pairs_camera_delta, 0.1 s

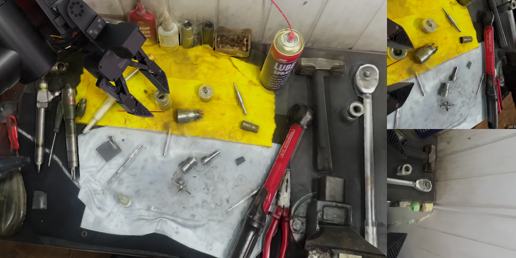R 405 5 678, 5 -60 80, 100 4 -3, 103. L -75 -54 822, 53 54 65, -51 82 -26, 53. Camera 848, 0 -30 -95

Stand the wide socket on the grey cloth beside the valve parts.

L: position x=+9 y=-23 z=+4 rotation rx=+1.5 ry=-1.7 rz=+0.1 grip=+1
